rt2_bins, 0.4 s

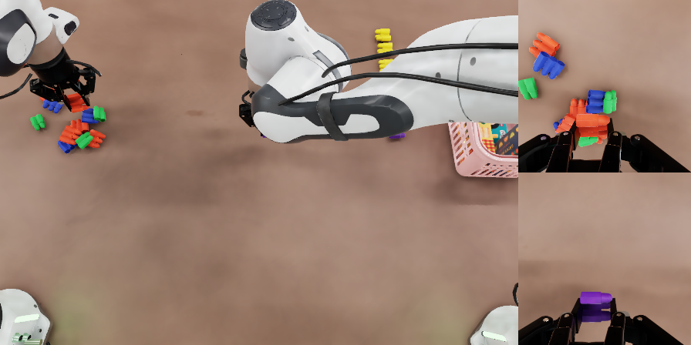R 436 -14 85, -1 -1 -100, 5 -100 1, 36. L 490 441 90, -5 0 -100, 32 -95 -2, 36. Camera -2 0 892, 38 1 -93, 3 -100 0

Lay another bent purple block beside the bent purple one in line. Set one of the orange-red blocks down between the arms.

0 128 91 125 128 128 128 255 121 83 126 126 142 120 255
